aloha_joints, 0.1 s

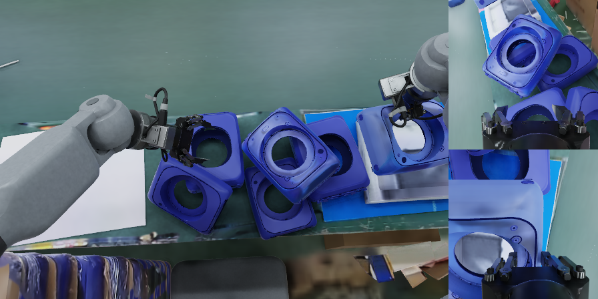R joints -96 -48 51 77 30 -1 -73, 536 -451 217, 11 -21 -97, 98 16 8, 34. L joints 91 61 -55 -102 -79 -12 42, 469 33 232, 12 -60 -79, -91 25 -33, 74. Camera 182 14 1045, 32 -2 -95, -5 -100 0
[1.593, 1.063, -0.952, -1.787, -1.372, -0.202, 0.738, 0.85, -1.678, -0.840, 0.887, 1.349, 0.523, -0.013, -1.276, 0.39]

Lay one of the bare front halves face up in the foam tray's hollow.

[1.635, 1.127, -0.998, -1.749, -1.345, -0.243, 0.764, 0.84, -1.710, -0.865, 0.829, 1.328, 0.508, -0.023, -1.242, 0.00]
